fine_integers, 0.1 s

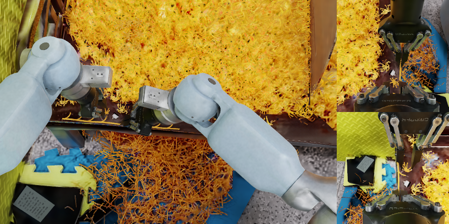R 490 108 10, 15 56 -82, 97 -26 0, 4. L 516 145 46, -6 -21 -98, -97 25 0, 19. Camera 114 58 1286, 29 -5 -96, -17 -99 0
48976,10770,993,-21299,-16360,-6758,386,51600,14472,4564,18125,-23457,1927,1915

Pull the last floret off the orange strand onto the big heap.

48201,10737,1823,-21380,-16471,-6865,0,52555,13729,5432,18078,-23519,2673,0
